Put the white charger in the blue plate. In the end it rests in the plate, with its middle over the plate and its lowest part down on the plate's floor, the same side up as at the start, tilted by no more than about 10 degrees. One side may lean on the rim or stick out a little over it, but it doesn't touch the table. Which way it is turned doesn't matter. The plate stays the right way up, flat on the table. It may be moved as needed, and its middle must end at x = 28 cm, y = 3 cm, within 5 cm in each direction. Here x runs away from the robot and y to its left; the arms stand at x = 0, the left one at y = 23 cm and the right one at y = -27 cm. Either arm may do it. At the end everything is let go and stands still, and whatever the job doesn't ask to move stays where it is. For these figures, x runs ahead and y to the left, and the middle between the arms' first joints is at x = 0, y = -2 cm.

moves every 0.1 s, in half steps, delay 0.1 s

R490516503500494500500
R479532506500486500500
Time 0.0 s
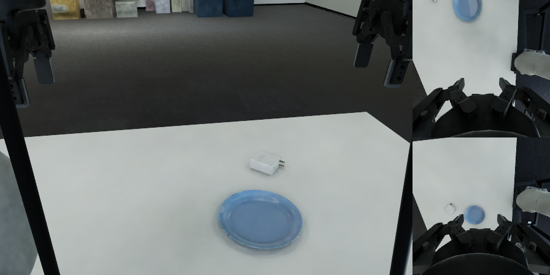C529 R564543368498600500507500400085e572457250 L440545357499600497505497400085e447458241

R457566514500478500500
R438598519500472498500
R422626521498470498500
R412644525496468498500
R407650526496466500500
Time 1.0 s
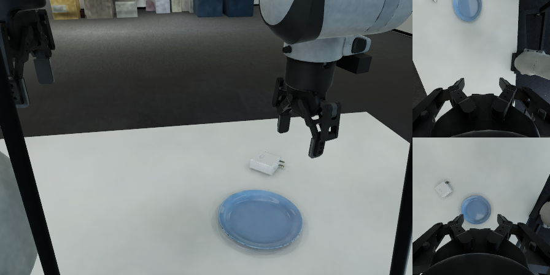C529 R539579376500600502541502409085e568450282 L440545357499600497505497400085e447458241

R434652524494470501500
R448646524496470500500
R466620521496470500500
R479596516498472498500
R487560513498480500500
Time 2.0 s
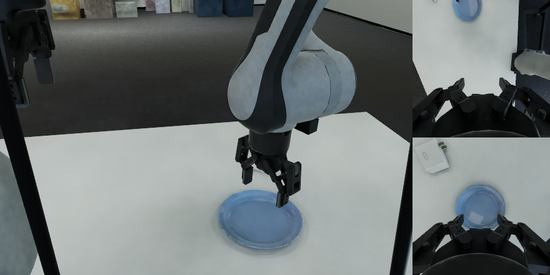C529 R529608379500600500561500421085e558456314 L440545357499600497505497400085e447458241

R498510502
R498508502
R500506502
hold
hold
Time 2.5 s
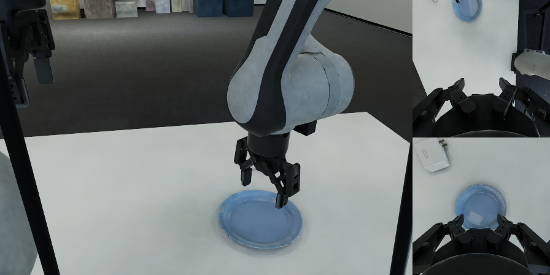C529 R528609379500600500562500422085e558457316 L440545357499600497505497400085e447458241

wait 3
R515504509
R528508520
R555520539
R576530555
R595540568
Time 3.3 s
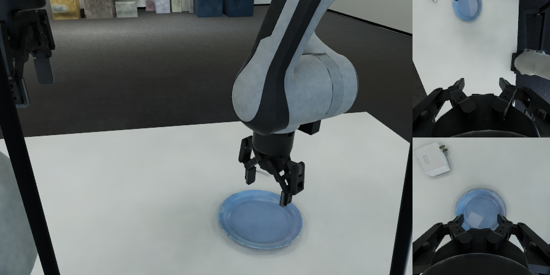C529 R532610382500600500563500422085e559458318 L440545357499600497505497400085e447458241

R604548577500502500500
R587556568
R566562554
R535558533
R514550519
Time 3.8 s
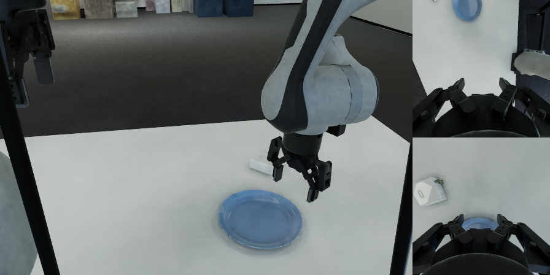C529 R549617393499600500562501421085e563463328 L440545357499600497505497400085e447458241

R496532504
R486516495
R481504490
R475498486
R471498482
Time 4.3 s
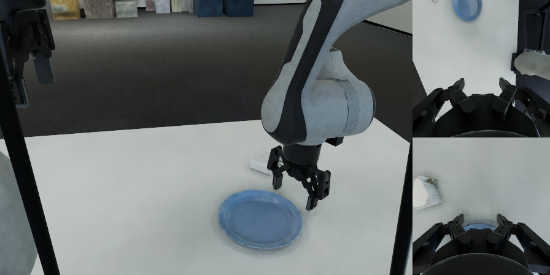C529 R549623394499600500563500422085e563467334 L440545357499600497505497400085e447458241

R470498475
R468498469500506498500
R467498465500506498500
R461496461500506498500
R459494458500506498500
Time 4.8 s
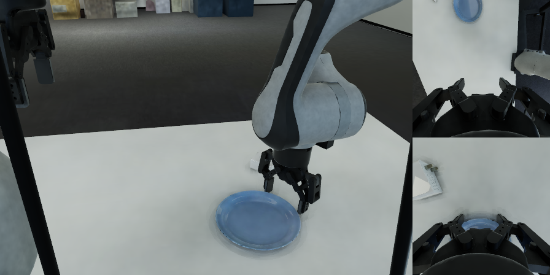C529 R543624391499600499563500423085e560467333 L440545357499600497505497400085e447458241

R456492454500506498500
R456490452502506498500
R454490450502506498500
R456488448502506498500
R456486448502506498500
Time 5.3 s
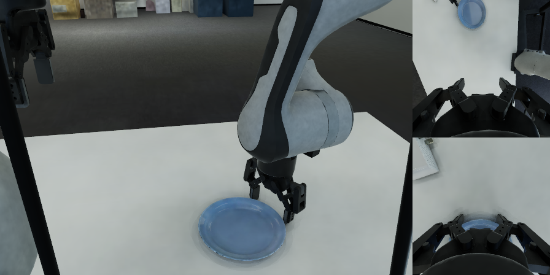C529 R534625385499600499563500423085e555466332 L440545357499600497505497400085e447458241

R458486450502506498500
R458484450502506498500
R460486450502506498500
R460486450502506498500
R460486452502506498500
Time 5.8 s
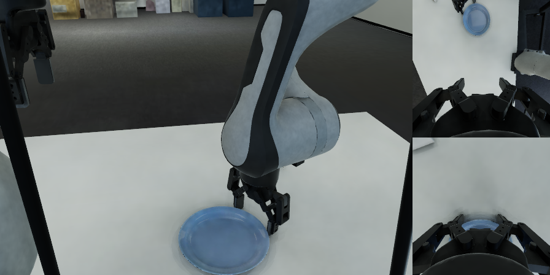C529 R524625377499600499563500423085e551466329 L440545357499600497505497400085e447458241

R460486452502506498500
R460486452502506498500
R462488453502506498500
R462488453502508498500
R464488455502508498500
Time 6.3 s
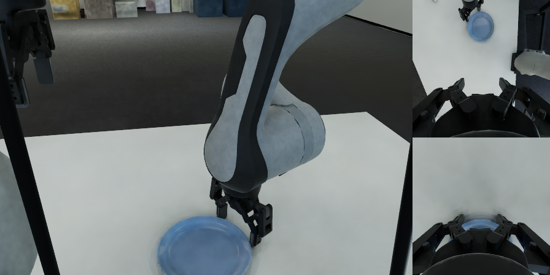C529 R515625370499600499564500423085e546465327 L440545357499600497505497400085e447458241

R464488455502508498500
R469488461502506498500
R477488466502506498500
R490488477502508498500
R501488484502508498500
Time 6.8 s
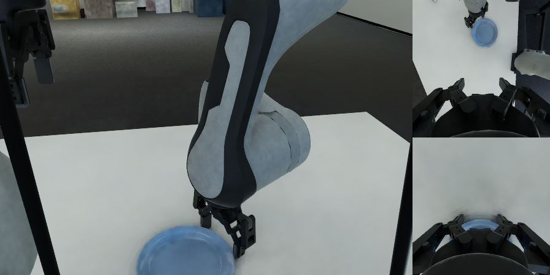C529 R507625363499600499564500423085e541465324 L440545357499600497505497400085e447458241

R507486491502508498500
R509486493502508498500
R509486493502506498500
R509486491502506498500
R507488491
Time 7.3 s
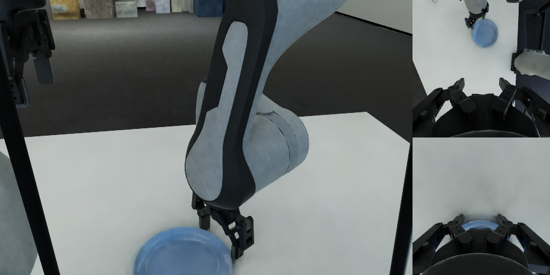C529 R507625363500600499563500422085e541465323 L440545357499600497505497400085e447458241

R505490492
R503494494
hold
hold
hold
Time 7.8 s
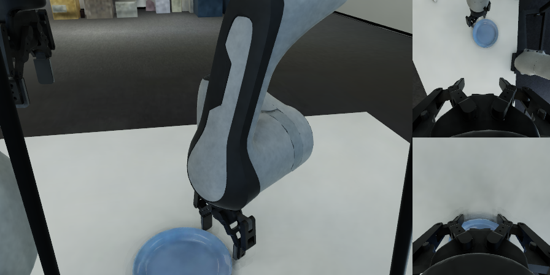C529 R507623362500600500562500421085e541463321 L440545357499600497505497400085e447458241

R500504502
R498504502
R498504502
R498504502
R498504502
R498504502
R498504502
R507488509
R517472515
R520430520498502500500
R526392520498504500500
R536372547498520500500
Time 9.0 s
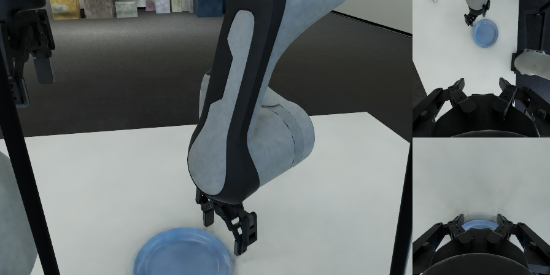C529 R509620364500600500560500420085e544462319 L440545357499600497505497400085e447458241

R544366568500534500500
R560400597500548500500
R570438620498558500500
R577474637496566500500
R576496645494572497500
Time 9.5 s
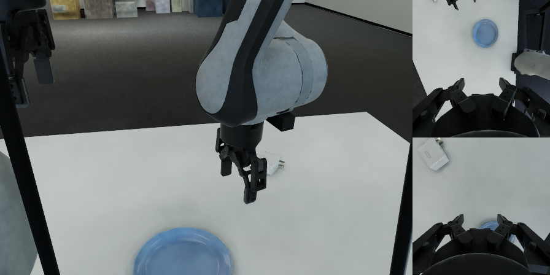C529 R517602380499600502538502408085e554455311 L440545357499600497505497400085e447458241

R572506649494574497500
R565512652494576497500
R563514654494576497500
R563514656494576497500
R560516646494572497500
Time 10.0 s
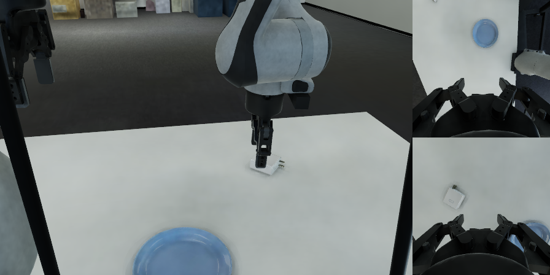C529 R530600406499600502492502400085e554460321 L440545357499600497505497400085e447458241

R555518635494570497500
R541526604494566499500
R530532577494562499500
R516528546494542499500
R510518525494524497500
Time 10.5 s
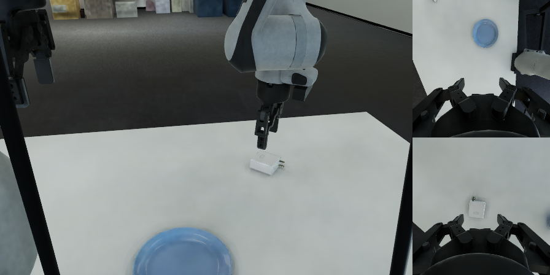C529 R538603426499600502453501412085e552468333 L440545357499600497505497400085e447458241

R507508513494512497500
R505500508496508500500
R507496507496506500500
R508496505496504500500
R508498505
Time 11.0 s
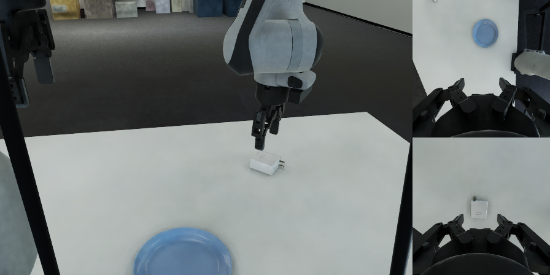C529 R538605428500600501447501415085e551470336 L440545357499600497505497400085e447458241

R508500503
R506502503
R504502500
hold
hold
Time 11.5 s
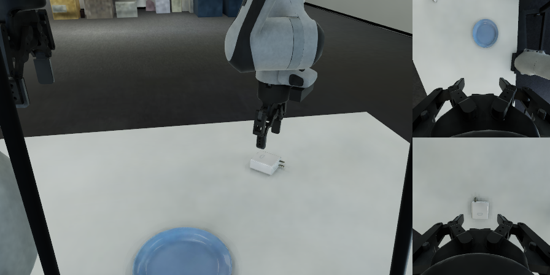C529 R539605428500600500446500416085e551471336 L440545357499600497505497400085e447458241

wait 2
R498518500
R500536500
R500564502
R499586506
R499586512
R499580514
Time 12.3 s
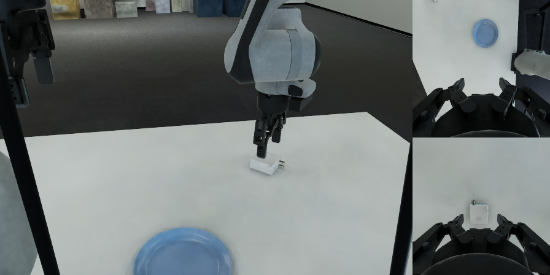C529 R540613427501600497445498416085e550474339 L440545357499600497505497400085e447458241

R497558516506500503500
R496540518506498503500
R494520518508498503500
R493508515508498505500
R493502513508498505500
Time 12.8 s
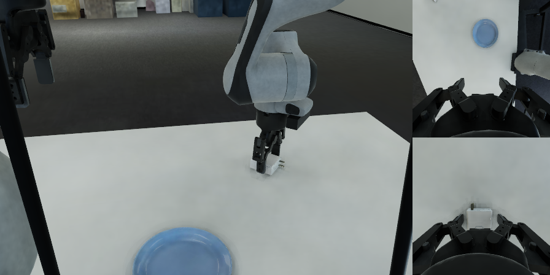C529 R541622427502600497445498417085e548480345 L440545357499600497505497400085e447458241

R495500512506498504500
R495502510506498504460
R495502508506498504460
R497502506506498503460
R500502502504498502460
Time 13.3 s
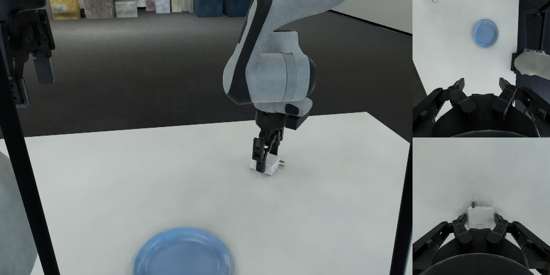C529 R540622429501600499445499417066e549480345 L440545357499600497505497400085e447458241

R500502498502498500460
R500502496500498500460
R500502496500500500460
R500502496500500500460
R500502496
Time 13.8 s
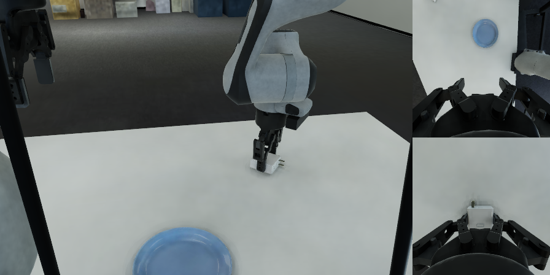C529 R540622429500600500446500416057e549480345 L440545357499600497505497400085e447458241

R500502496
R500502496
R500502496
R500502496
R500502496
R500502496
R500502496
R500502496
R500502496
R500502496
R500502496
R501502494
R500502496
R500502496
R500502496
R500502496
R499484492
R497468490
R488438475
R479410460
R458402426
R441408395
R429430366
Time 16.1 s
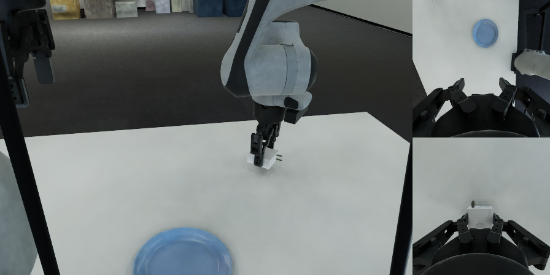C529 R536615425498600501446500416057e549475340 L440545357499600497505497400085e447458241

R428452351496502496490
R430468350499502494490
R434474352501504494490
R434476356503504494490
R432474360
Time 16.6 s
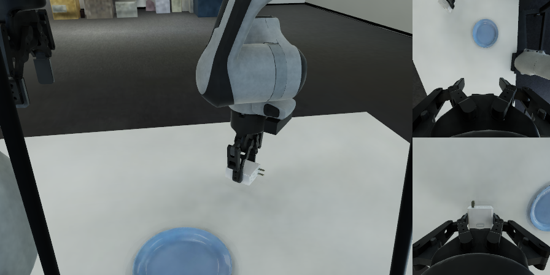C529 R520611401498600499447498415057e546465326 L440545357499600497505497400085e447458241

R431474362
R429474364
R429474364
R429476366
R431478368
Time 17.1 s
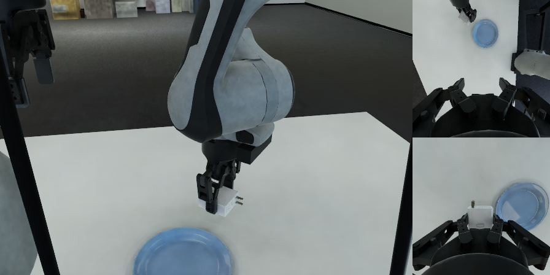C529 R505611376499600499447499415057e544460315 L440545357499600497505497400085e447458241

R433480370
R441486387
R448492401
R464498429
R476504452
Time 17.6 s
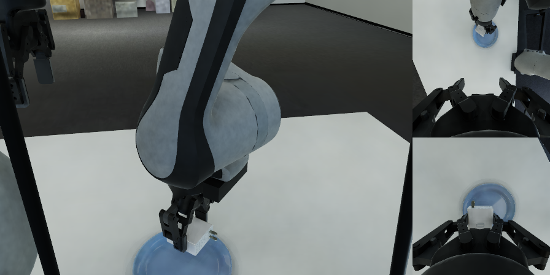C529 R492611353499600499447499415057e542458307 L440545357499600497505497400085e447458241

R490500475
R497498490
R498496498
R498494500
R498494500
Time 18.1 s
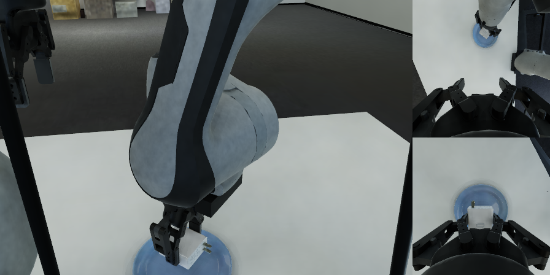C529 R490612349499600499446499416057e541458306 L440545357499600497505497400085e447458241

R498494500
R500494500
R500494502
R502494504
R502496504
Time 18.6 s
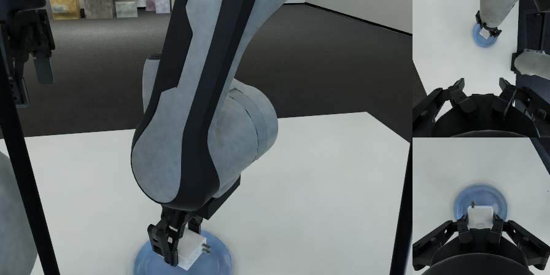C529 R490612348500600500446500416057e541458306 L440545357499600497505497400085e447458241

R502496502
hold
hold
hold
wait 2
R500512498
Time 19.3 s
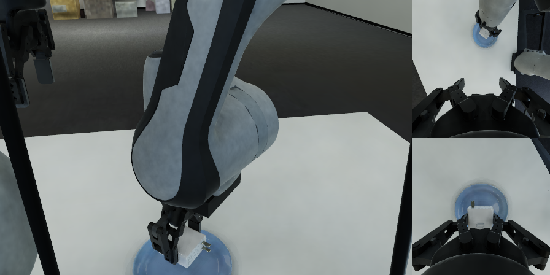C529 R490611349500600501445500416057e541458305 L440545357499600497505497400085e447458241

R498524498
R498540498
R496554498
R492556501
R486552503
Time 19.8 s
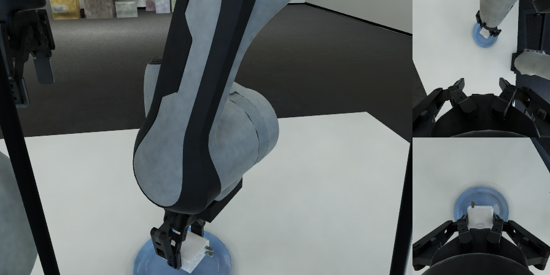C529 R492614348502600500445501416057e539458306 L440545357499600497505497400085e447458241

R484544505
R482538504
R482528504
R482522504
R484518505
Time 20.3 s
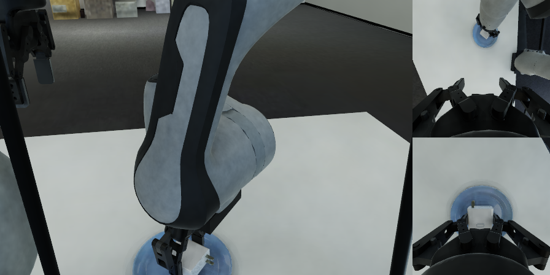C529 R492619348503600500446501416057e535461309 L440545357499600497505497400085e447458241

R484516503
R486516503
R486516503
R488516503
R494512503
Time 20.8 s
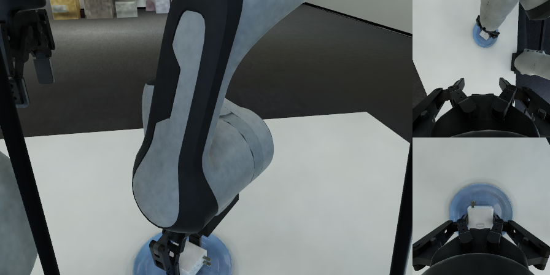C529 R490620348501600500446501416057e534462310 L440545357499600497505497400085e447458241

R498506504
R502502504
R502498504
R502496502
R500496500
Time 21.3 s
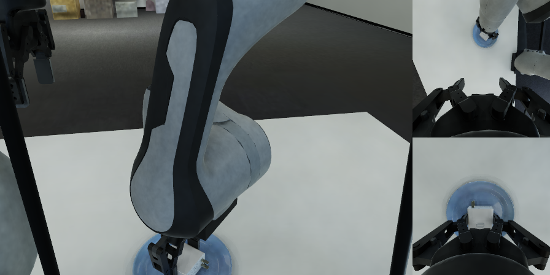C529 R490621349500600500445500416057e533463311 L440545357499600497505497400085e447458241

R500496498
R500496496
R500496498
R502496498
R502496498
R502496498
R502496498500500500528
R502496498500500500528
